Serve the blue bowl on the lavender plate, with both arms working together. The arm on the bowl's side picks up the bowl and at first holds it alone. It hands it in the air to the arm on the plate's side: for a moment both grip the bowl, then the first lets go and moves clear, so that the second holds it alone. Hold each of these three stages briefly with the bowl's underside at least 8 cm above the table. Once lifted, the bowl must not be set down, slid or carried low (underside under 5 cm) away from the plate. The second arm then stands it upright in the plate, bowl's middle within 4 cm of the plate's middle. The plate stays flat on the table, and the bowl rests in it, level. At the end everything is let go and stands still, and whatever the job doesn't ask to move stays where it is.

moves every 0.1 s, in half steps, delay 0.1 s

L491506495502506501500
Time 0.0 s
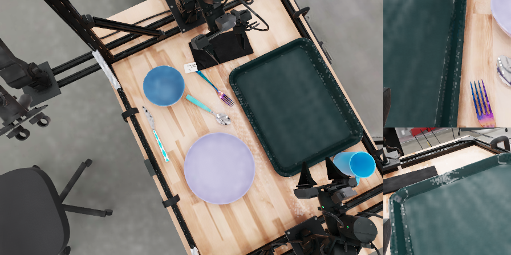C584 R591671244481515597596524515080 L528664321545554429415502448080

L468524482506524507500
L437546468513544511500
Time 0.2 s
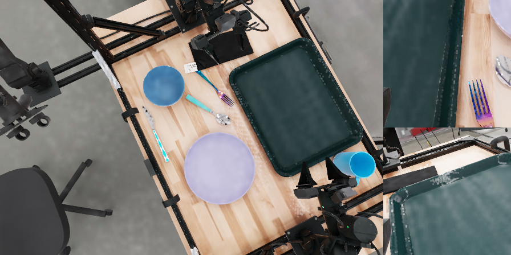C584 R591671244481515597596524515080 L526664320542555428413501451080

L407560462517562517500
L390562468517570519500
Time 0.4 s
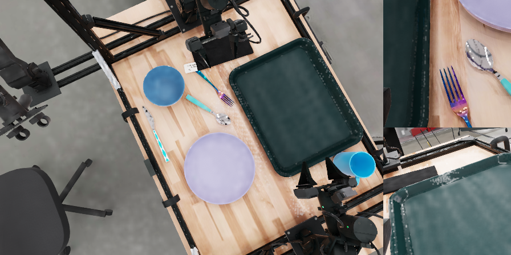C584 R591671244481515597596524515080 L519669317527560425406499466080

L385558482513572522500
L391546494509564522500
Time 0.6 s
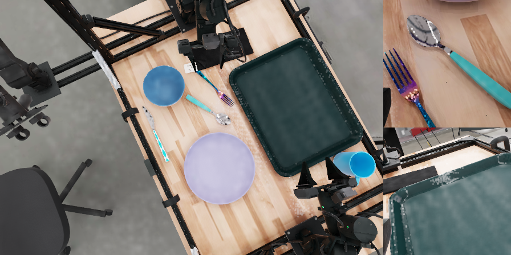C584 R591671244481515597596524515080 L508676314503566425401493490080

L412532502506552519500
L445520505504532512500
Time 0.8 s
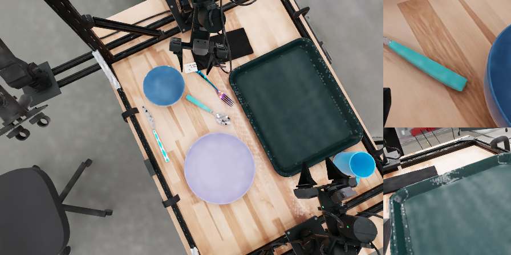C584 R591671244481515597596524515080 L498680314482568429402486511080

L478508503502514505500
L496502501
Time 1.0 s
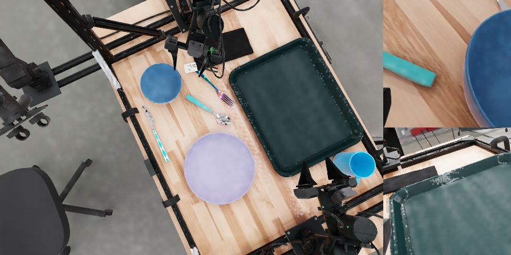C584 R591671244481515597596524515080 L493682315473568432404482520080

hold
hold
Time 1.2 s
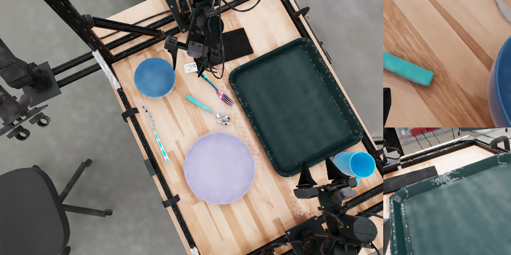C584 R591671244481515597596524515080 L493682314473568432404482521080

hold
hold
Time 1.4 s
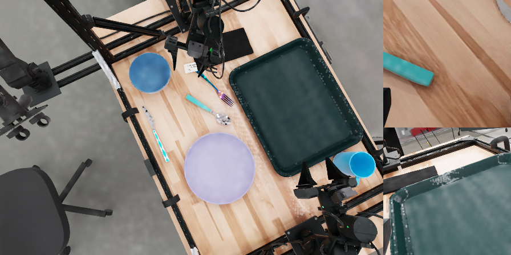C584 R591671244481515597596524515080 L493682314473568432404482521080

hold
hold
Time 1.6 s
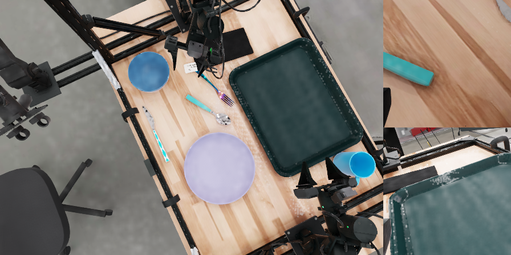C584 R591671244481515597596524515080 L493682314473568432404482521080

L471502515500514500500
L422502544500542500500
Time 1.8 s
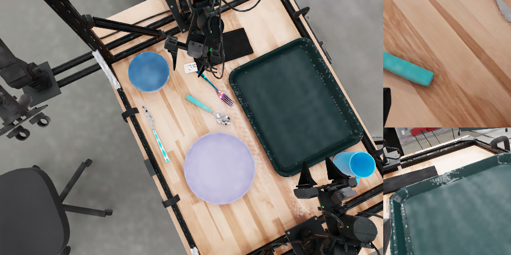C584 R591671244481515597596524515080 L492682315472568432404482522080

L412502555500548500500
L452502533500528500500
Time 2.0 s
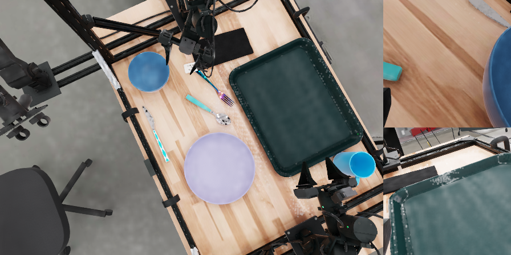C584 R591671244481515597596524515080 L484682320461568438409482537080

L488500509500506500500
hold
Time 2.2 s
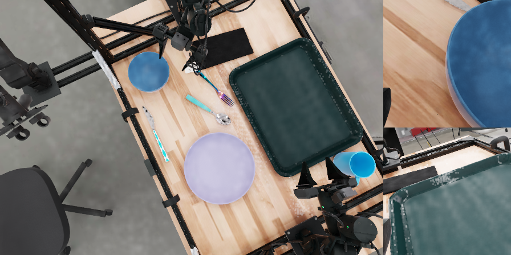C584 R591671244481515597596524515080 L480682322457568441412482544080

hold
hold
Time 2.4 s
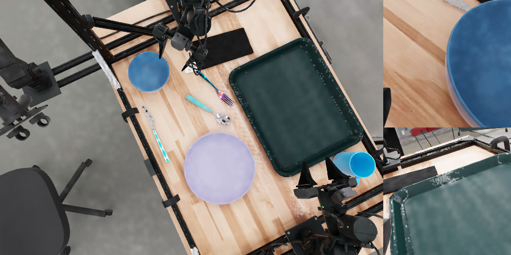C584 R591671244481515597596524515080 L480682322457568441412482544080

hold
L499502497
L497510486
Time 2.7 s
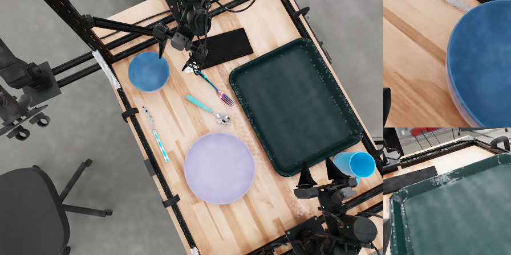C584 R591671244481515597596524515080 L480682322457568441412482544080

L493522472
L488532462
